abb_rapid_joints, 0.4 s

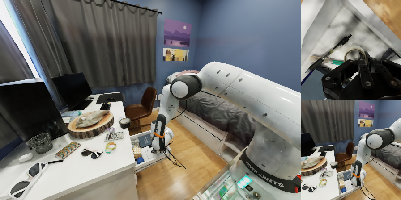R joints 25 65 -1 -112 2 179 -13, 464 210 -222, 1 0 -100, -59 81 -1, 9. Camera 1 476 523, 83 -40 -39, -44 -90 -1
MoveAbsJ [25.4,64.8,-0.8,-112.3,2.3,178.7,-12.9], vmax, fine, tool0;
g_MoveTo 9.0;

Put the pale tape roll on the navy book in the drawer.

MoveAbsJ [25.3,56.3,-0.9,-120.5,2.2,177.8,-13.0], vmax, fine, tool0;
g_MoveTo 0.4;
